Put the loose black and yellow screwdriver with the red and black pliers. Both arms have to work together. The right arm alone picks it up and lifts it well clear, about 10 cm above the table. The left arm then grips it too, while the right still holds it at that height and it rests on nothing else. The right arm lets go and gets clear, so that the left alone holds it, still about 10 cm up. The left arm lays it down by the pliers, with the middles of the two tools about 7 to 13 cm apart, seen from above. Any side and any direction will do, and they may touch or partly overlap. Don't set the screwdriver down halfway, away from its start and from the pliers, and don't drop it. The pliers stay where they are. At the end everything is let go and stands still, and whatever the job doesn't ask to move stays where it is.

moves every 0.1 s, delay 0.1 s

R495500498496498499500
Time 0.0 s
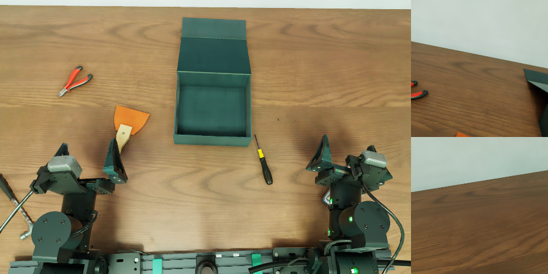C571 R582650298519513597597510479099 L448646297499510600598482503099

R489501495492496499500
R482494492489493498494
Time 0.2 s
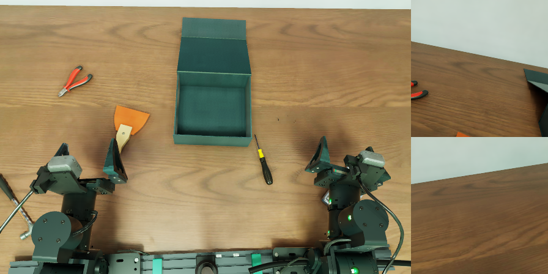C571 R581653298518519596598509480099 L448646297499510600598482503099

R479483491489492498494
R478482490487493497489
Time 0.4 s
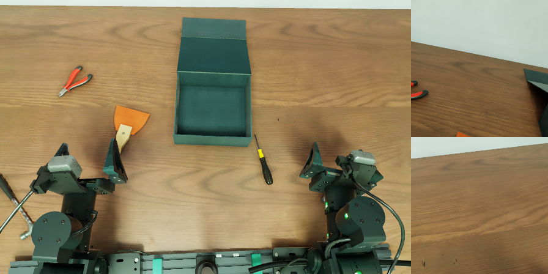C571 R577655296512528595599506485097 L448646297499510600598482503099

R479486490486493497491
R481488490486495498488
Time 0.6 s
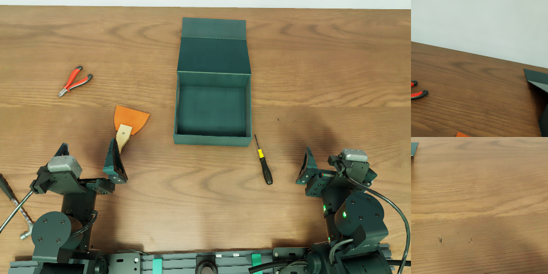C571 R572655294506539592600502492090 L448646297499510600598482503099

R482489491486496499491
R480490492486496499489
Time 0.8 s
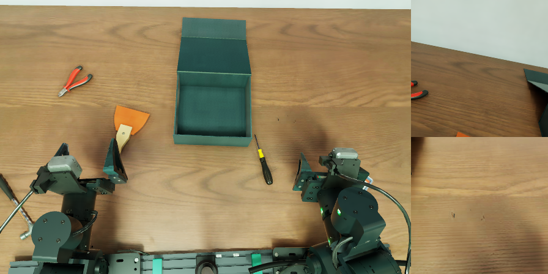C571 R568656292502549587600499498083 L448646297499510600598482503099

R480491493486496500492
R480492494486496500489
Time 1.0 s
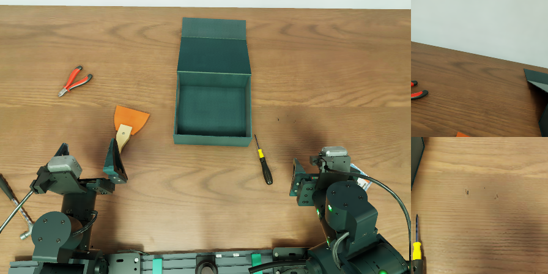C571 R564657290499559580600497504077 L448646297499510600598482503099

R479493494486495501491
R477496494485494501489
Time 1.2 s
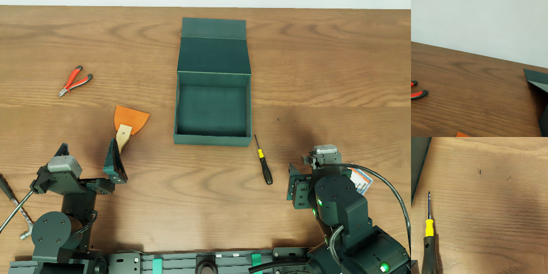C571 R561657288497568573600495509071 L448646297499510600598482503099

R476498495485494502492
R480497498490496503495
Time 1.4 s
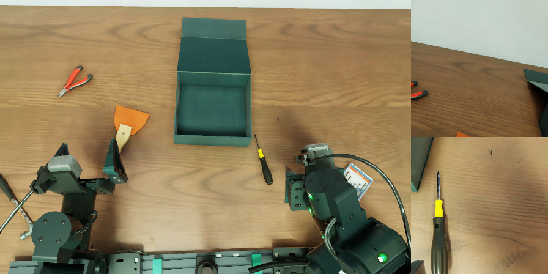C571 R558659286496575566599494513065 L448646297499510600598482503099

R482498499492496504491
R484498498492496504492
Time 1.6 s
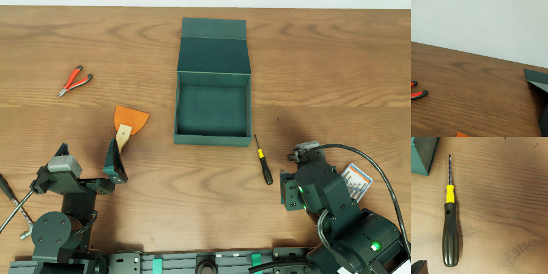C571 R556660286495580560599495516061 L448646297499510600598482503099

R485499498492495503495
R485498499493495503500
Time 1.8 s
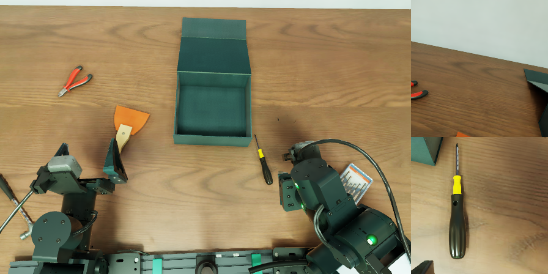C571 R554661285494583555598495518057 L448646297499510600598482503099

R488496501496496503500
R490496502497496503492
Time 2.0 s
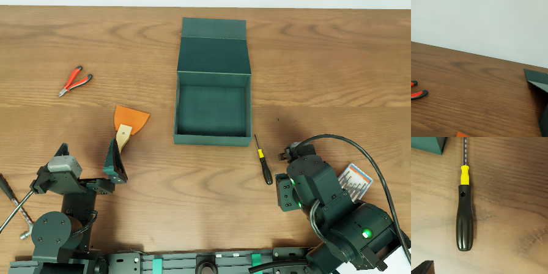C571 R553663284493586551598497520056 L448646297499510600598482503099

R491497502496496502492
R491498503496496502495
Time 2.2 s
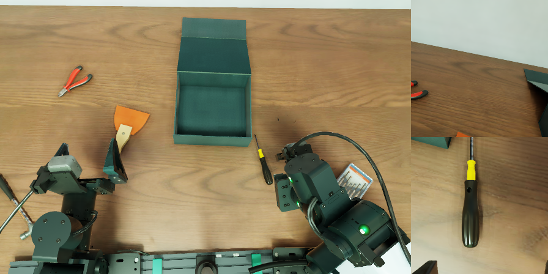C571 R552664284491587548598498521052 L448646297499510600598482503099

R493498504496496501500
R494495504498497502500
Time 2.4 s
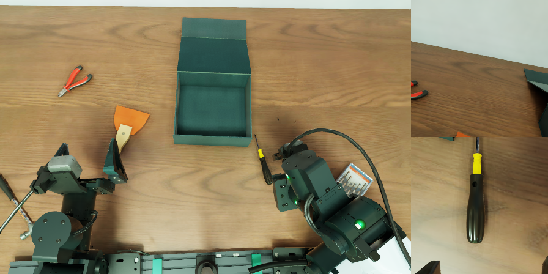C571 R551665283491589544597498523050 L448646297499510600598482503099

R495492505500498502500
R495490505502498502500
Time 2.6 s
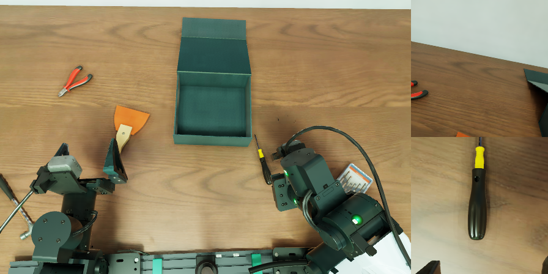C571 R551666283491590542597499524050 L448646297499510600598482503099

R496490505502499502500
R496490505502499502500
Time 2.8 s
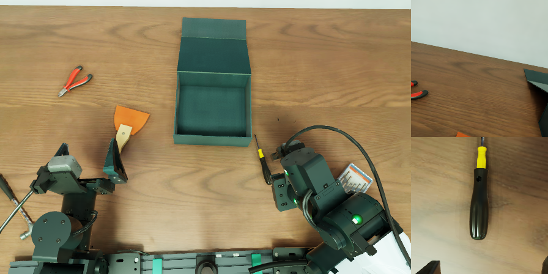C571 R551666283490590542597499525050 L448646297499510600598482503099

R496490505502499502500
R497493504
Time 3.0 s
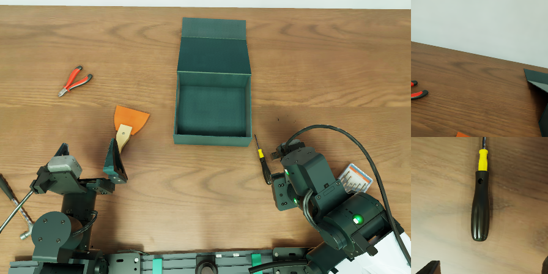C571 R550665284489590543597500525050 L448646297499510600598482503099

R499497502
R500498501
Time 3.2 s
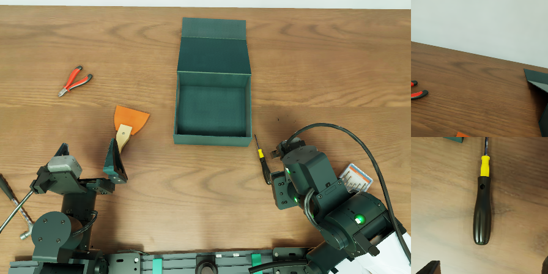C571 R550664284489590543597500525050 L448646297499510600598482503099

hold
hold
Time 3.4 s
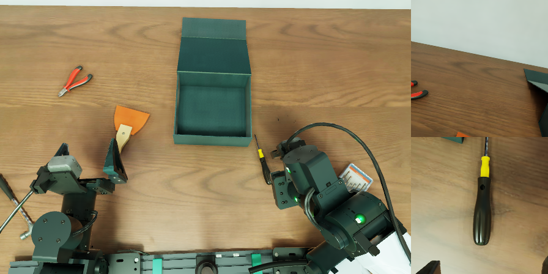C571 R550664284488589543597500525050 L448646297499510600598482503099

hold
hold
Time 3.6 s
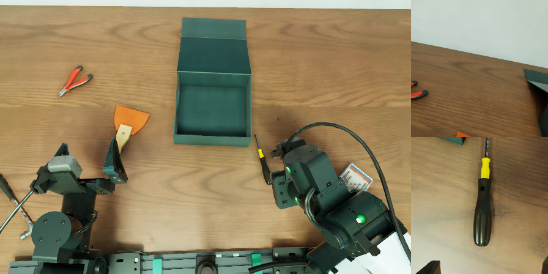C571 R550663285488589543597500526050 L448646297499510600598482503099

R500509502498501499500
R499518503495501498500
R499531504491501498500
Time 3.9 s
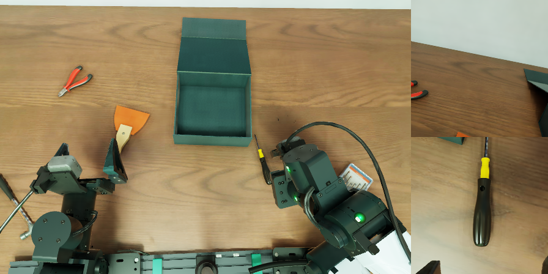C571 R550664285489590543597500525050 L448646297499510600598482503099

R500542502488502497500
R501551499485501496500
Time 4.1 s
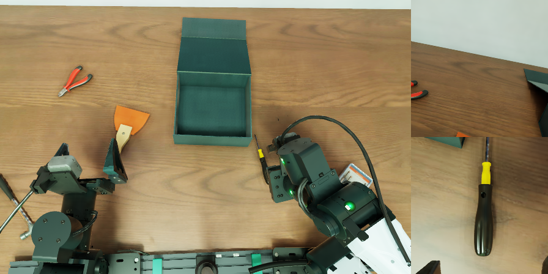C571 R549667288490591540597500524050 L448646297499510600598482503099

R502552496485501496500
R503538493489501497500
